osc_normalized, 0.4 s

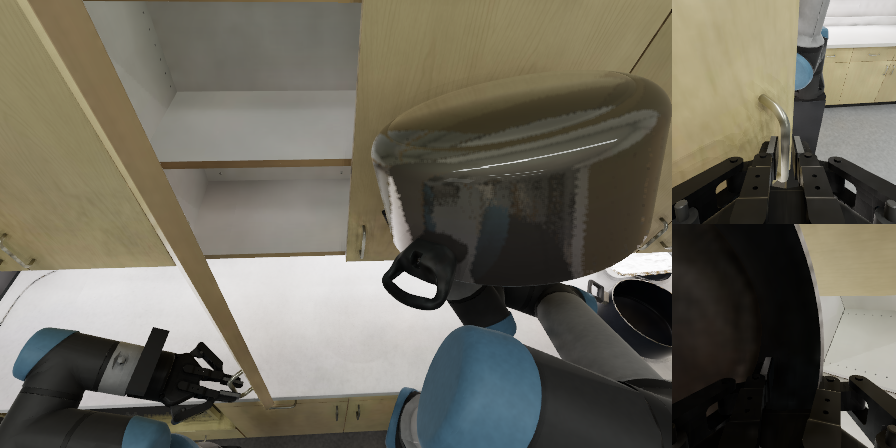R 324 -96 725, 52 57 64, 41 48 -77, 17. L 117 192 436, -6 -88 -47, -100 7 1, 14. Camera -61 19 1074, 67 -3 -75, -2 -100 2

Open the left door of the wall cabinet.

[0.000, 0.000, 0.000, 0.000, 0.000, 0.000, 1.00, -0.058, 0.084, 0.001, 0.093, -0.008, -0.029, 0.68]
